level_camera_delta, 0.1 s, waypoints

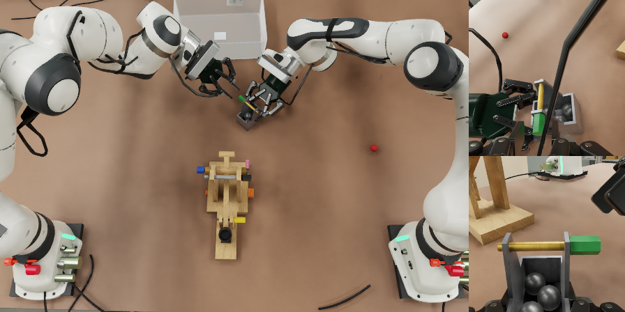R 46 1124 677, -63 41 -66, -72 1 70, 54. L -17 1032 707, 69 65 -33, -66 37 -65, 32. Camera 1154, -1 91 42, 100 1 0

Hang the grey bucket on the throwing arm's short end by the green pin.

R499500501500499500460 L519521501502498501499
